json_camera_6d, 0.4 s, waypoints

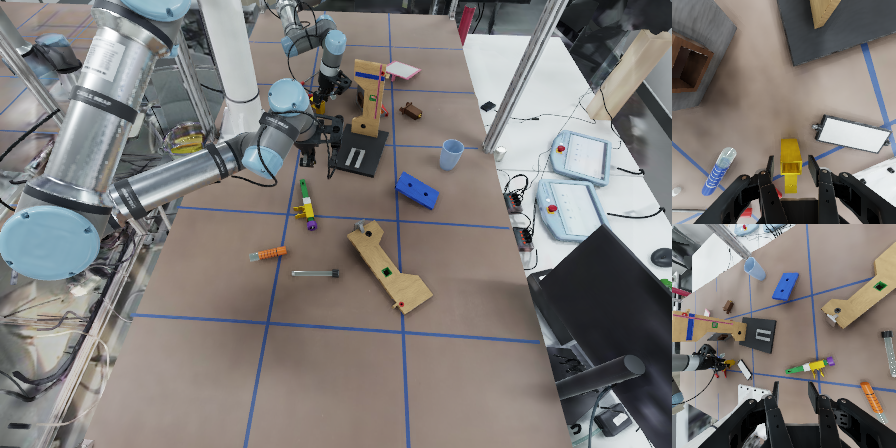R -64 -202 987, 10 16 98, -11 98 -15, 48. L -64 -539 1539, -21 44 87, -56 68 -48, 55. Camera 1008, 0 -58 -82
{"right": {"position": [-0.064, -0.202, 0.987], "rotation": [0.988, 0.096, -0.118, -0.113, 0.983, -0.146], "gripper": 0.048}, "left": {"position": [-0.064, -0.539, 1.539], "rotation": [0.799, 0.592, -0.103, -0.563, 0.676, -0.476], "gripper": 0.055}}

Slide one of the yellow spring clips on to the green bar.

{"right": {"position": [-0.079, -0.167, 1.056], "rotation": [0.864, -0.495, 0.088, 0.503, 0.848, -0.169], "gripper": 0.034}, "left": {"position": [-0.083, -0.565, 1.524], "rotation": [0.821, 0.393, -0.415, -0.564, 0.674, -0.477], "gripper": 0.055}}
